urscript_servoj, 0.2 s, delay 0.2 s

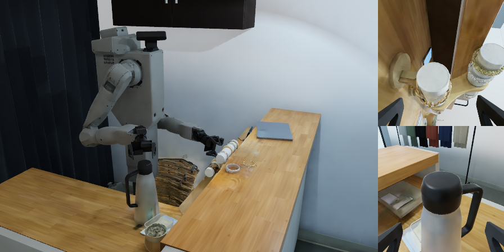R joints 32 -7 -26 134 -28 -23 -47, 322 -564 279, 52 -84 -18, -85 -53 0, 89. L joints -4 11 -27 -101 103 9 -11, 550 -58 136, 78 -61 -15, 17 -2 99, 78. Torso joints -65. Base. Head -60 42. Camera 1037 -1833 960, -33 88 -34, 94 35 0
servoj([0.5646, -0.1256, -0.4613, 2.3381, -0.4923, -0.3995, -0.8191]) # right
rq_move(3) # right
servoj([-0.0756, 0.1841, -0.4664, -1.7615, 1.7918, 0.1614, -0.1963]) # left
rq_move(34) # left
set_torso([-0.065])
set_base([0.000, 0.000, 0.0000])
set_head([-1.0426, 0.7277])

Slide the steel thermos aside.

servoj([0.4424, -0.1162, -0.4497, 2.2322, -0.4009, -0.3927, -0.8744]) # right
rq_move(1) # right
rq_move(29) # left
set_base([0.000, 0.000, -0.0013])
